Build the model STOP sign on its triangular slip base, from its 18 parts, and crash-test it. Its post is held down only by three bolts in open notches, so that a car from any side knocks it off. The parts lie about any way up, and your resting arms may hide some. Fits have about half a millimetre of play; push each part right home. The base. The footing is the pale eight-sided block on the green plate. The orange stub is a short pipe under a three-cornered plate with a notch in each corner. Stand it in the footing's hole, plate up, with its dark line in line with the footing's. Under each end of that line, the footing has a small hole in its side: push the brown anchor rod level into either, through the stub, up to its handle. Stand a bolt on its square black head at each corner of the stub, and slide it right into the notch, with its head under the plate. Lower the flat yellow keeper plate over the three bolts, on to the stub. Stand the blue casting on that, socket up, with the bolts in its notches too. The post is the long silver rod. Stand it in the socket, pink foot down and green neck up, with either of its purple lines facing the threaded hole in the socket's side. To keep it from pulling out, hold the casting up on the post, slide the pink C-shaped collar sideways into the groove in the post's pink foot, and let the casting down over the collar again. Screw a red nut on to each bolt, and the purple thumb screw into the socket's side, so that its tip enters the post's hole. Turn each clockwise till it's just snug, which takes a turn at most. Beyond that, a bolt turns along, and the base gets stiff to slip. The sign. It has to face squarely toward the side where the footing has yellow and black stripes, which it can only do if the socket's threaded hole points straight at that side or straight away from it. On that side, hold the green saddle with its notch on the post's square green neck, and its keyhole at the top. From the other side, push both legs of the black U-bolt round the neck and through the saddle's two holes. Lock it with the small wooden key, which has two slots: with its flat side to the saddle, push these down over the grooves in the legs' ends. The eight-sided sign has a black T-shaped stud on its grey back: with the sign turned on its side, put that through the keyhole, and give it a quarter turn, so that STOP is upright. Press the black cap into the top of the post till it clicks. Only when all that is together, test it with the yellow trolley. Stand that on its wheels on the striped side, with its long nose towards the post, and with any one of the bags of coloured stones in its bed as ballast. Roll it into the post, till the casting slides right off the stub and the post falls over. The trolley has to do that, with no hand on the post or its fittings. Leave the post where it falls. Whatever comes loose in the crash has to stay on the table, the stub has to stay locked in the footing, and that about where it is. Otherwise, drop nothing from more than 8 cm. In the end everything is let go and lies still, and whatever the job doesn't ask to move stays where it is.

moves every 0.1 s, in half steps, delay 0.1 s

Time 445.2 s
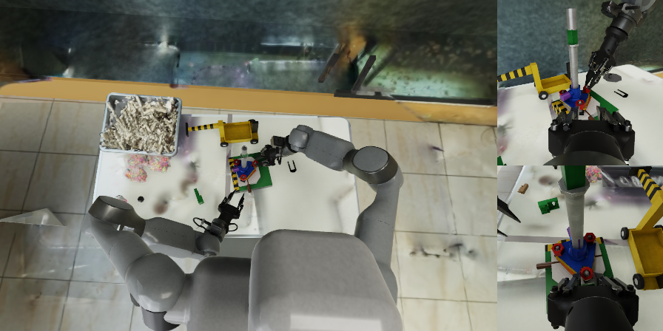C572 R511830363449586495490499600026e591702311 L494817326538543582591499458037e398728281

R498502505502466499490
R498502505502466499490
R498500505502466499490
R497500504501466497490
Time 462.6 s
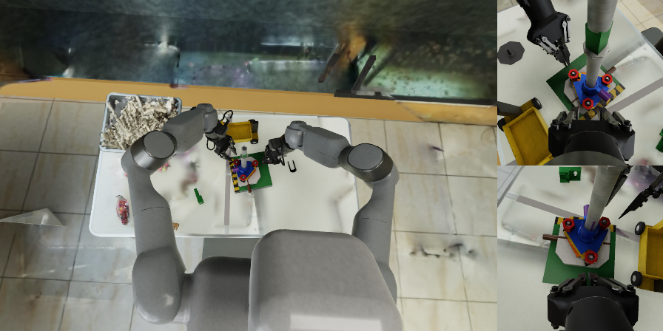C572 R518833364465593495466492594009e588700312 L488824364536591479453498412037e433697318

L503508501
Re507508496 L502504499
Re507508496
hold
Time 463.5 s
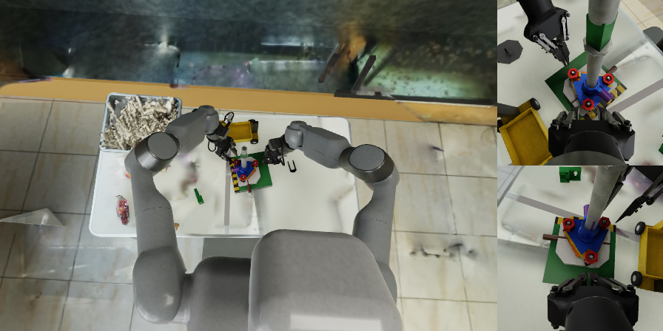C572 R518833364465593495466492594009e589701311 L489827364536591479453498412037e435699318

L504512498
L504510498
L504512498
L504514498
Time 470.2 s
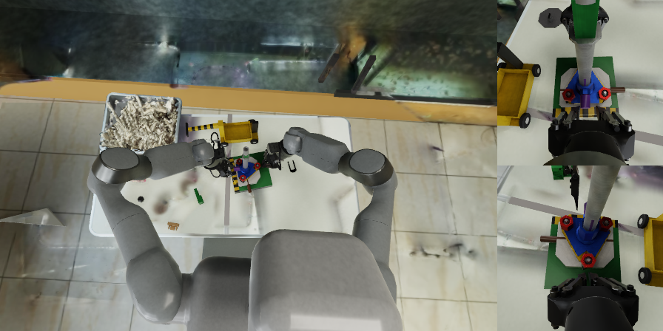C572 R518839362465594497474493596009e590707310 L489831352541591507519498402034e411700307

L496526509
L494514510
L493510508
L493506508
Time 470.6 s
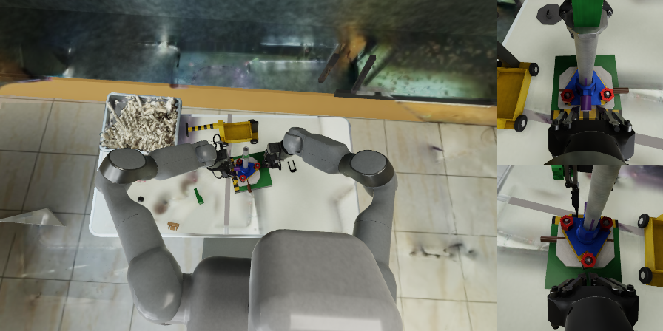C572 R518839361465594497474494596009e591707309 L490836353541591507520498402034e414703308

L492504506
L492502506
L492502506
L492500506
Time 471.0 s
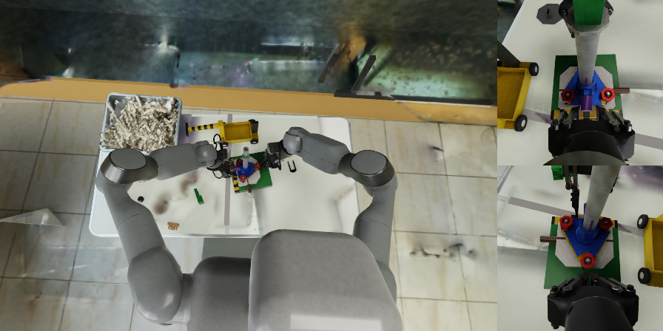C572 R517839362465593497474493596009e591708309 L490836353541591507520499402034e414704308

L493500504
L493500504
L495500503
L495500503
L496500500
hold
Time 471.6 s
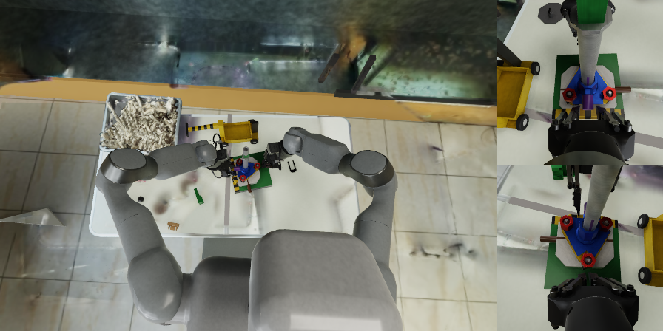C572 R517839362465594497474493596009e591708309 L489836353541591508520499402034e414703308

hold
hold
hold
R496500497 L503500501
R492500497 L504500500
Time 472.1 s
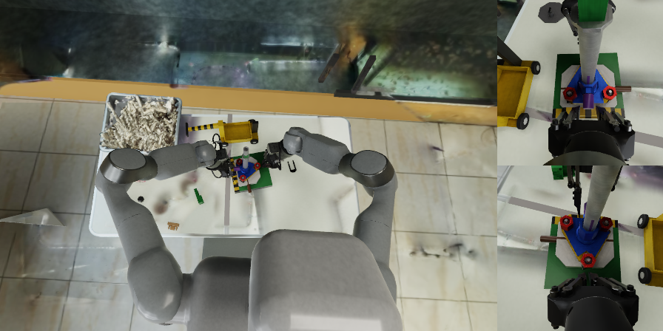C572 R518839362465594497474493596009e591708309 L489836353540591508520499402034e414703308

R489498497 L504500500
R487498496 L507500501
R487498496 L507500501
R487498497 L507500501
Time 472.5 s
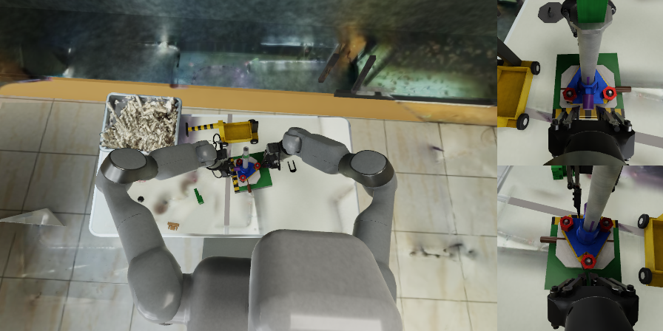C572 R517839361465594497475494596009e591708309 L490836353540591508520499402034e414703308

R487498497 L505500502
R487500497 L505500502
R487500496
R488500495
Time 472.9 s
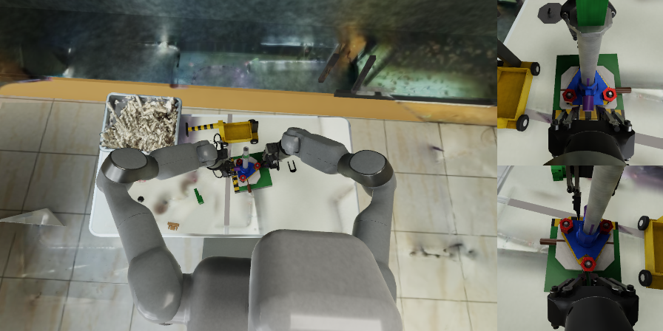C572 R516839361465594497474493596009e590708309 L490836354540591508520499402034e414703308

R488498495
R487498496
R487498496e501510497
R485498497e500512496
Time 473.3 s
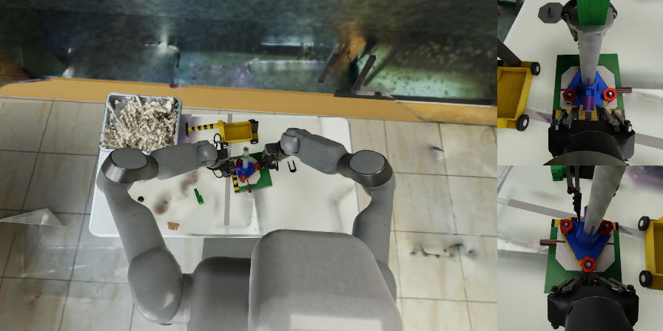C572 R515839361466594497475493596009e590708309 L490836354540591508520499402034e414704308

R485500492
R483500493
R482500491
R480500492
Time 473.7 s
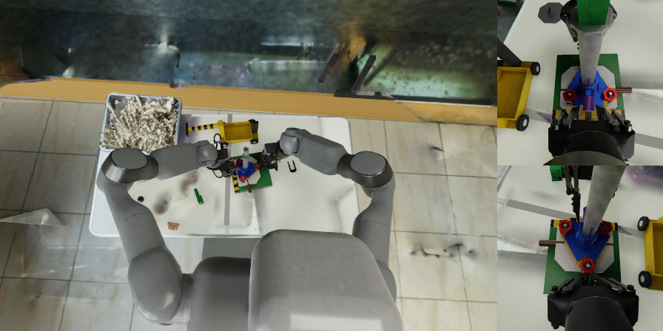C572 R515839361466594498475493597009e590709309 L490836354540591508520499402034e414704308

R479500490
R477498490
R482498491
R488498495
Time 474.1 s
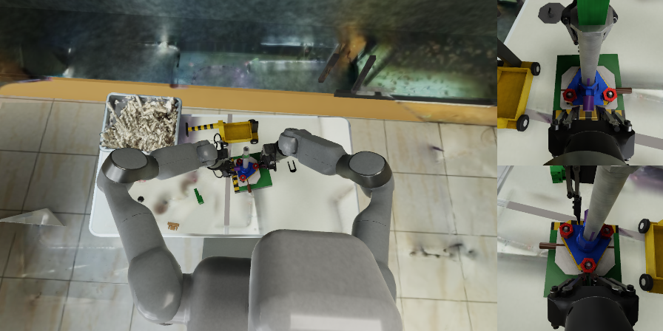C572 R513839360465594497475493597009e590709309 L490836354540591508520499402034e414704308

R492500497
R492500497
R494500497
R494500497
R494500497
R494500497
R494500497 L499500498
R492500497 L496500497
R491500496 L495500498
R491500496 L495500498
R491498496 L495500498
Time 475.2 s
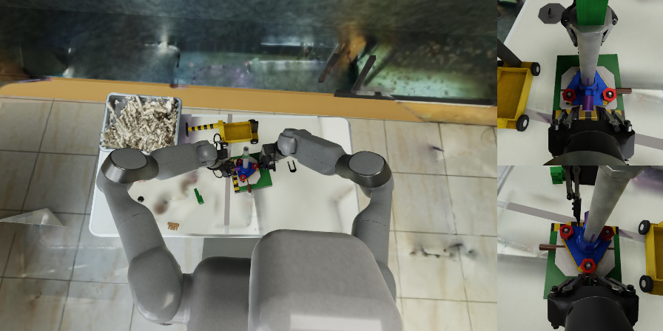C572 R513839360465594497475493597009e590709309 L490836353541591508520499402034e414703308

R491498496 L495500498
R491498496 L496500500
R491498496 L494502501
R491498496 L494502501
R491498496 L496502500
R491498496 L496500500
R491498496 L496500502
R491500496
R493500495
R493498495
R493498495 L488478499500498500506
R493500495 L478454496500498500506
R493500495 L469432493500500500507
R493498495 L469424489499500498500
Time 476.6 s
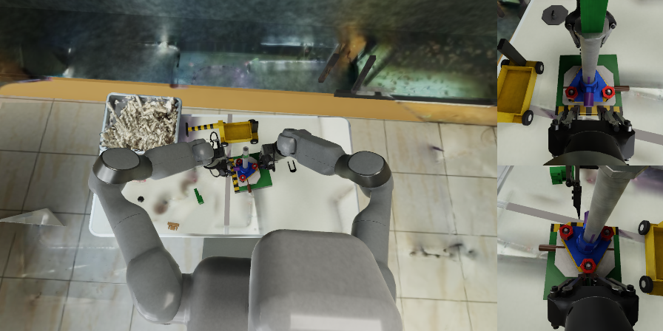C572 R512839360465594498475493597009e589709309 L486830353540591508521499402039e410699306

R493498495 L483428493503500487500
R493498495 L495438496505500479500
R493498495 L525464501508500462507
R493500495 L553480511510502445506
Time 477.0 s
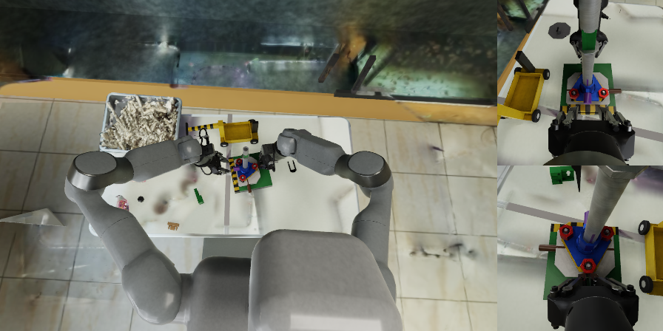C572 R512839360465594498475493597009e589709309 L485816353551585510521500402043e401693300

R493500495 L541516506504500464505
R493498495 L525534510501498488500
R493498495 L530522509502500495500
R493498495 L519516506
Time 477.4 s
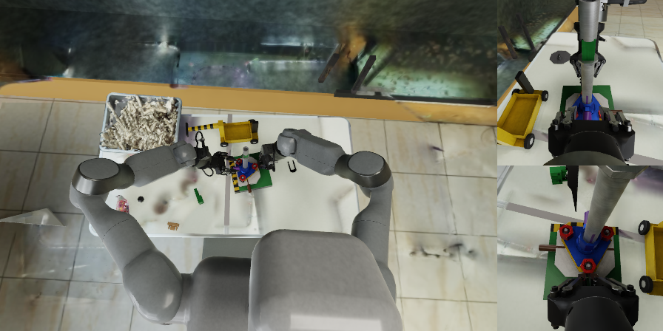C572 R512839360465594498475493597009e589709309 L493818354568572512519499402048e400700299

R493500495 L504510503
R493500495 L504502503
R493498495
R493498495
